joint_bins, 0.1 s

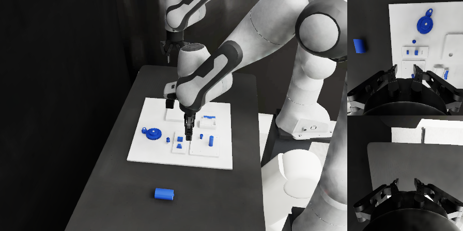R joints -5 19 -20 -120 10 138 12, 529 -491 132, 0 0 -100, -100 -4 0, 48. L joints -33 11 -3 -136 4 145 -85, 411 -35 108, -1 4 -100, 4 -100 -4, 49. Camera 345 798 880, 11 -76 -64, -99 -15 0

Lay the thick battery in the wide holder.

128 128 128 128 128 128 128 144 131 127 131 126 128 128 134 147
